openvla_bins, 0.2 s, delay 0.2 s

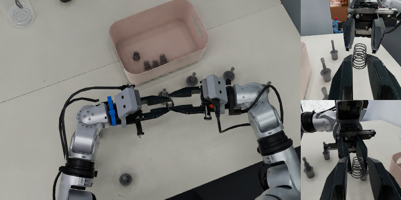R 50 4 822, -99 8 10, -5 -95 30, 25. L 37 10 837, 98 -18 12, 21 93 -32, 17. Camera 954, 0 -31 -95

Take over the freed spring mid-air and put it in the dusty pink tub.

127 128 128 128 128 127 15 128 128 128 128 128 129 6
